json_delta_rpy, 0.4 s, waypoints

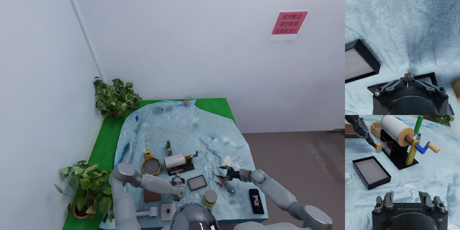R 473 -293 89, 45 67 -59, 89 -39 23, 59. L 465 4 37, 57 -8 -82, 14 99 0, 4. Camera -54 47 1345, 67 -1 -75, -5 -100 -2

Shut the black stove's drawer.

{"right": {"position": {"x": 79.3, "y": 43.3, "z": 46.0}, "rotation": {"roll": -10.4, "pitch": -7.2, "yaw": 16.0}, "grip": 0.46}, "left": {"position": {"x": 2.2, "y": 1.8, "z": 1.0}, "rotation": {"roll": 0.0, "pitch": -0.2, "yaw": 0.2}, "grip": 0.03}}
